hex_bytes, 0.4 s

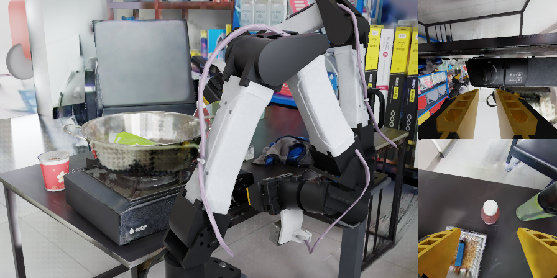R 20 279 1367, -60 72 36, 52 1 85, 94. L 102 371 860, -57 28 77, -80 -1 -60, 25. Camera 436, 0 29 96, 100 0 0

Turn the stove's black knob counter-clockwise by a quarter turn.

7BD822A1E7FB80D7FA0008717C093C81E652812BD7
